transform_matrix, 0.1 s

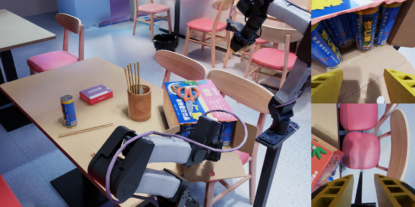R 274 -356 263, 44 -2 -90, -2 -100 1, 30. L 80 63 86, 42 -74 -52, -87 -49 -1, 60. Camera -406 728 729, 64 -58 -51, -67 -74 0
right matrix: 0.900 -0.018 0.436 0.274 -0.012 -1.000 -0.016 -0.356 0.437 0.009 -0.900 0.263; gripper: 0.030
left matrix: 0.249 -0.871 0.423 0.080 -0.452 -0.491 -0.745 0.063 0.857 -0.006 -0.516 0.086; gripper: 0.060

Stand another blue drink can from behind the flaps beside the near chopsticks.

right matrix: 0.900 -0.016 0.436 0.274 -0.011 -1.000 -0.016 -0.356 0.436 0.009 -0.900 0.263
left matrix: 0.216 -0.876 0.432 0.083 -0.389 -0.483 -0.785 0.056 0.896 0.002 -0.445 0.085; gripper: 0.058
